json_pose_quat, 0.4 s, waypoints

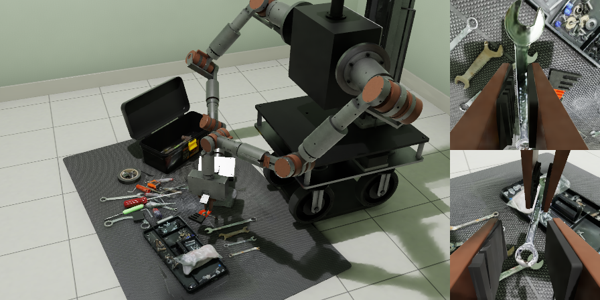R 404 3 164, 37 79 -50, 91 -42 1, 25. L 446 58 151, 1 0 -100, 77 -63 0, 8. Camera 871 1412 1381, -28 -78 -56, -94 34 0
{"right": {"position": [0.404, 0.003, 0.164], "rotation": [0.267, -0.728, -0.467, -0.425], "gripper": 0.025}, "left": {"position": [0.446, 0.058, 0.151], "rotation": [0.001, -0.904, -0.428, -0.003], "gripper": 0.008}}

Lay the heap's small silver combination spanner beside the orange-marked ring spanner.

{"right": {"position": [0.401, -0.003, 0.169], "gripper": 0.040}, "left": {"rotation": [0.001, -0.905, -0.426, -0.003], "gripper": 0.000}}
